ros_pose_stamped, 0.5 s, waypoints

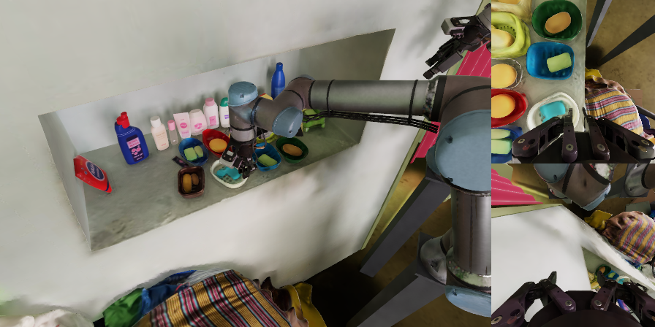R 264 -149 322, 47 -1 -88, 2 100 1, 88. L 678 309 68, 0 0 -100, -83 56 0, 22. Camera 393 834 757, 32 -60 -73, -88 -47 0
right_pose: {position: {x: 0.2642, y: -0.1487, z: 0.3218}, orientation: {x: 0.012, y: 0.970, z: 0.000, w: 0.243}}
right_gripper: {position: 0.0875}
left_pose: {position: {x: 0.6782, y: 0.3089, z: 0.0680}, orientation: {x: 0.469, y: -0.883, z: -0.002, w: 0.000}}
left_gripper: {position: 0.0216}

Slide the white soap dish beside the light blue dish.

right_gripper: {position: 0.0876}
left_pose: {position: {x: 0.6852, y: 0.3264, z: 0.0324}, orientation: {x: 0.458, y: -0.889, z: -0.002, w: 0.000}}
left_gripper: {position: 0.0221}
